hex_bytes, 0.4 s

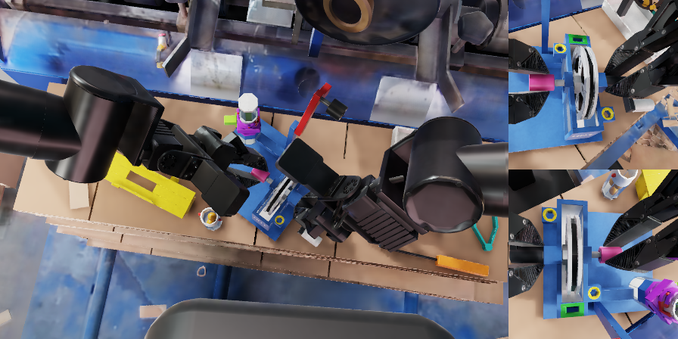R 92 765 128, -23 96 18, 61 0 79, 20. L 3 764 192, 56 82 5, -55 42 -72, 21. Camera 773, 0 97 25, 100 0 0

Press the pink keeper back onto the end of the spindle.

800800800800800800EED8888018467FF8047FAEB9
